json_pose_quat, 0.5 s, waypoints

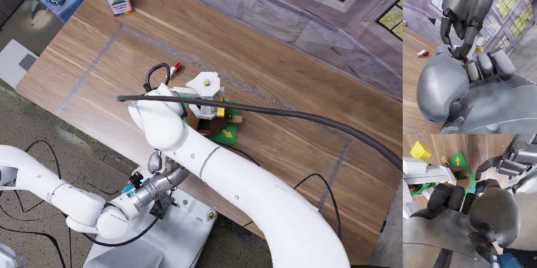R 431 18 221, -22 -50 -84, -73 -48 48, 24, tips -35 -150 236, -34 -182 238, -13 -152 139, 9 -147 136, 26 -157 126. L 426 17 218, 90 40 19, 43 -89 -15, 42, tips -38 133 240, -38 184 239, -12 143 142, 9 141 144, 23 151 131. Camera 318 -134 956, 20 11 -97, 48 -88 0
{"right": {"position": [0.431, 0.018, 0.221], "rotation": [0.285, 0.860, -0.423, 0.011], "gripper": 0.024, "thumb": [-0.035, -0.150, 0.236], "index": [-0.034, -0.182, 0.238], "middle": [-0.013, -0.152, 0.139], "ring": [0.009, -0.147, 0.136], "little": [0.026, -0.157, 0.126]}, "left": {"position": [0.426, 0.017, 0.218], "rotation": [0.217, -0.631, -0.083, -0.740], "gripper": 0.042, "thumb": [-0.038, 0.133, 0.240], "index": [-0.038, 0.184, 0.239], "middle": [-0.012, 0.143, 0.142], "ring": [0.009, 0.141, 0.144], "little": [0.023, 0.151, 0.131]}}

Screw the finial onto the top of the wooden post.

{"right": {"rotation": [0.287, 0.859, -0.425, 0.009], "gripper": 0.000}, "left": {"position": [0.396, 0.008, 0.212], "rotation": [0.216, -0.631, -0.083, -0.741], "gripper": 0.045, "middle": [-0.012, 0.144, 0.142]}}
